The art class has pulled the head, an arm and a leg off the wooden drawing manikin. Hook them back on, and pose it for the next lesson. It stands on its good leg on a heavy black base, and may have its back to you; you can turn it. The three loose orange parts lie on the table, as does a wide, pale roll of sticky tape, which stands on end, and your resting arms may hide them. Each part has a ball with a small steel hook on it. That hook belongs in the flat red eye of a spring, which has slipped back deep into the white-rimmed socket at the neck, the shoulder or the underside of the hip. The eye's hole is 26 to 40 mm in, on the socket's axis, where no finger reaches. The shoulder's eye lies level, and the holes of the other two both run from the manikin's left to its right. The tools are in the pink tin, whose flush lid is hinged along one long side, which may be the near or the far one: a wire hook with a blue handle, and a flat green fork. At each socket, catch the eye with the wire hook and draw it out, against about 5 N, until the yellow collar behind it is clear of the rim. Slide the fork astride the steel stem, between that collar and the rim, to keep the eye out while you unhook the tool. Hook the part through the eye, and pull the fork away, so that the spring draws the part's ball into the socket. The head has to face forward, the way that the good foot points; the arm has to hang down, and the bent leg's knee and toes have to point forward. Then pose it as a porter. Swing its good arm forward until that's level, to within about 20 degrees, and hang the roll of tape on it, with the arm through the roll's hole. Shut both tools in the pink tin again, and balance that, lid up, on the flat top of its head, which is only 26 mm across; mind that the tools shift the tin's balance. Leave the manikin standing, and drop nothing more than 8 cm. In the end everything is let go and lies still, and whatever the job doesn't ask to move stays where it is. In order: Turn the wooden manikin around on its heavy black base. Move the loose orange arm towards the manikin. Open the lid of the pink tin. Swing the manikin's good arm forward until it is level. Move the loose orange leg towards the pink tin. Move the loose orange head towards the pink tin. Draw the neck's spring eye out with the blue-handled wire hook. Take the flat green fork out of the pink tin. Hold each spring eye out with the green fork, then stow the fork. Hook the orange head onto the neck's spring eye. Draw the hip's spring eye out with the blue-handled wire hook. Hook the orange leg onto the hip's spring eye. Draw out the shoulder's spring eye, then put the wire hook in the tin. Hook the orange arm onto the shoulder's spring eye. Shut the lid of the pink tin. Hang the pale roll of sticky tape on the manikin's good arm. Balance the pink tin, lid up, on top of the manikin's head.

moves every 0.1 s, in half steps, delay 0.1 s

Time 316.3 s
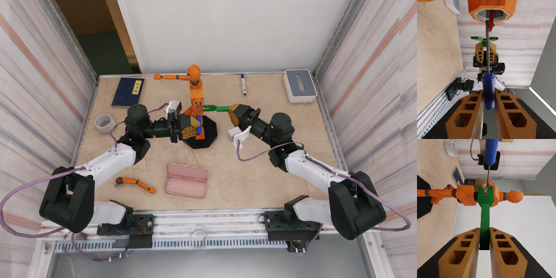C560 R513667373422499563500400499013 L491664352600501509500400507015

R495492506 L500504464502512498490
R496492504 L499504470502510498490
R498490504 L499504472502510498490
R498490504 L499504472502510498490
R498492504 L499504474502510498490
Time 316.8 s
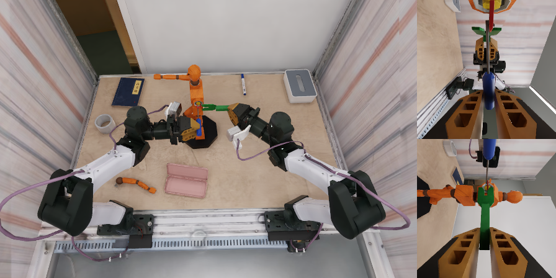C560 R513666374422498563501400498013 L491664350600501508500400506015

L500504478502510498490
L500504480502510498490
L500504480502510498490
L500502482502508498490
L500502484500508500490
